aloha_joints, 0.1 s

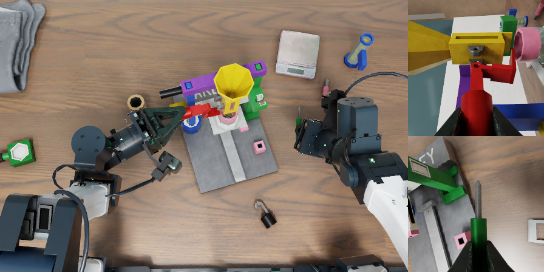R joints 7 70 39 -21 -14 24, 308 -171 131, 56 32 -77, -8 -90 -43, 11. L joints -6 90 20 73 55 90, 317 84 204, 50 -87 2, 4 0 -100, 22. Camera 22 38 925, 33 0 -95, 0 -100 0
[-0.109, 1.577, 0.343, 1.277, 0.954, 1.575, 0.24, 0.131, 1.221, 0.680, -0.375, -0.250, 0.422, 0.12]

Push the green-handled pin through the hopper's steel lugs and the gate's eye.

[-0.109, 1.577, 0.343, 1.277, 0.954, 1.575, 0.00, 0.197, 1.123, 0.631, -0.398, -0.382, 0.527, 0.00]
